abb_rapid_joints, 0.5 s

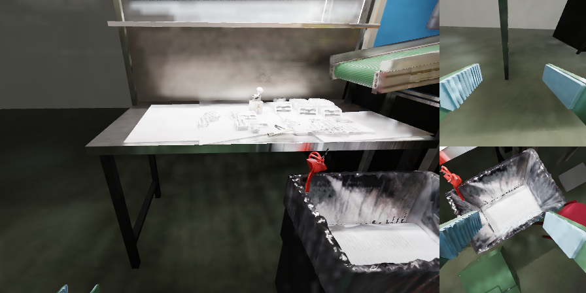R joints 86 60 -67 -98 128 74 54, 468 -504 142, 42 -22 -88, -46 -89 1, 86. L joints -51 -91 102 -136 22 29 -16, 478 396 -304, 94 -1 -35, 0 -100 3, 86. Torso joints 310. Base. Head 0 26. Camera 131 1 332, 89 0 -45, 0 -100 0
T_ROB_R: MoveAbsJ [86.2,59.6,-67.3,-98.3,127.7,73.5,54.1], vmax, fine, tool0;
T_ROB_R: g_MoveTo 85.9;
T_ROB_L: MoveAbsJ [-51.5,-90.7,102.0,-136.3,21.9,29.5,-16.3], vmax, fine, tool0;
T_ROB_L: g_MoveTo 86.0;
Set_torso [310.2];
Set_base [0.0,0.0,0.0];
Set_head [0.0,26.3];

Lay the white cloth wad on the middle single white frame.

Set_base [24.4,-7.6,2.3];
